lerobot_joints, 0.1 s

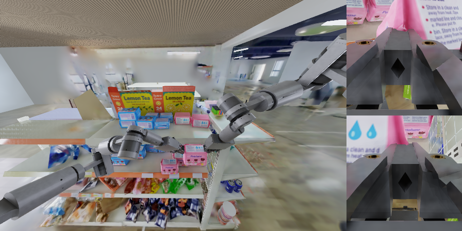R joints 28 67 -8 -114 83 83 111, 522 -192 353, 51 3 -86, 1 -100 -3, 0. L joints 20 89 -33 -109 -37 93 -94, 530 -46 339, 41 -55 -73, -28 -84 47, 0. Torso joints 151. Base. Camera 96 -1 792, 90 2 -44, 1 -100 -1
{"right_j1.pos": 28.3, "right_j2.pos": 66.5, "right_j3.pos": -8.0, "right_j4.pos": -113.9, "right_j5.pos": 82.8, "right_j6.pos": 83.1, "right_j7.pos": 111.3, "right_grip.pos": 0, "left_j1.pos": 20.1, "left_j2.pos": 89.1, "left_j3.pos": -32.7, "left_j4.pos": -108.6, "left_j5.pos": -37.1, "left_j6.pos": 92.8, "left_j7.pos": -93.9, "left_grip.pos": 0, "t1.pos": 150.5, "forward.pos": 0.0, "left.pos": 0.0, "turn_left.pos": 0.0}

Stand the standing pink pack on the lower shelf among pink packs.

{"right_j1.pos": 28.3, "right_j2.pos": 67.5, "right_j3.pos": -10.6, "right_j4.pos": -113.7, "right_j5.pos": 81.9, "right_j6.pos": 81.1, "right_j7.pos": 112.5, "right_grip.pos": 0, "left_j1.pos": 21.0, "left_j2.pos": 89.3, "left_j3.pos": -31.6, "left_j4.pos": -107.8, "left_j5.pos": -35.9, "left_j6.pos": 92.0, "left_j7.pos": -93.8, "left_grip.pos": 0, "t1.pos": 150.5, "forward.pos": 0.0, "left.pos": 0.0, "turn_left.pos": 0.0}
